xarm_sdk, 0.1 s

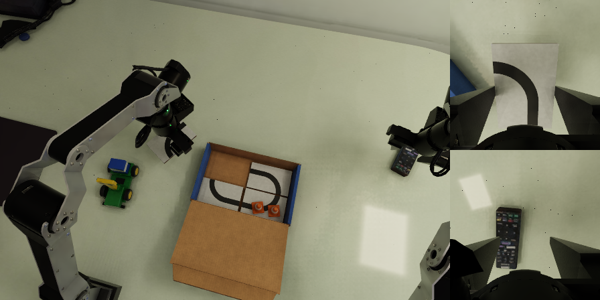R 504 -380 85, 13 -5 -99, 25 97 -2, 65. L 402 211 82, 3 2 -100, 53 84 3, 72. Camera 155 0 771, 34 9 -94, 24 -97 -1
right.set_servo_cartesian([504.3, -380.3, 84.9, -178.8, 7.8, 165.4])
right.set_gripper_position(626)
left.set_servo_cartesian([401.9, 211.4, 82.0, 178.0, 0.5, 147.6])
left.set_gripper_position(695)

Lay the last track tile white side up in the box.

right.set_servo_cartesian([516.8, -400.0, 80.4, -179.3, 9.1, 163.0])
right.set_gripper_position(638)
left.set_servo_cartesian([399.2, 196.3, 89.8, 177.7, 1.0, 142.9])
left.set_gripper_position(533)
